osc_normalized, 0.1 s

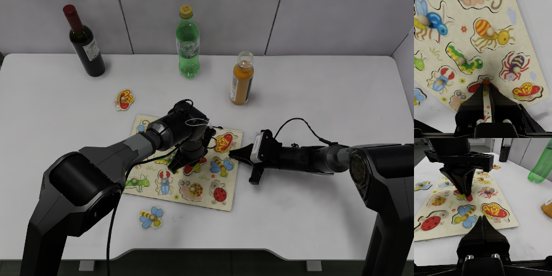R 362 -78 17, 24 85 -46, 96 -27 0, 0. L 344 29 23, 2 -3 -100, 73 -68 3, 11. Camera 9 -3 847, 44 0 -90, 1 -100 1

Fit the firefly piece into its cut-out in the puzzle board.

[0.001, -0.001, 0.003, 0.004, -0.004, -0.008, 1.00, -0.002, 0.000, -0.005, -0.013, -0.019, -0.004, 1.00]
